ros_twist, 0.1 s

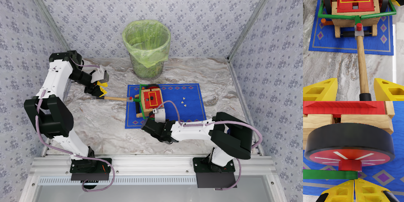R 219 -37 52, 67 6 -74, 11 -99 1, 0. L 333 235 211, 4 -63 -78, -100 -8 1, 39. Camera -112 -2 853, 50 0 -87, 0 -100 -1

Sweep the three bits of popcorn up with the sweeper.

right_twist: {linear: {x: 0.012, y: -0.001, z: 0.000}, angular: {x: 0.01, y: -0.06, z: -0.03}}
right_gripper: {position: 0.000}
left_twist: {linear: {x: 0.000, y: 0.000, z: 0.000}, angular: {x: 0.00, y: 0.00, z: 0.00}}
left_gripper: {position: 0.040}
